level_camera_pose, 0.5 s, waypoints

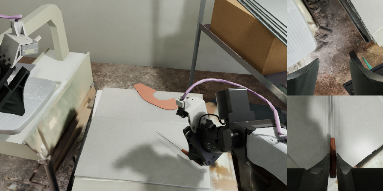R 128 587 380, -48 74 47, 72 2 70, 11. L -294 428 411, 36 85 39, 75 -1 -66, 53. Camera 666, 0 70 71, 100 0 0
R532647345452574547572502570011 L427607353536585539575499434053

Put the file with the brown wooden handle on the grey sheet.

R532652343454574549573501568000
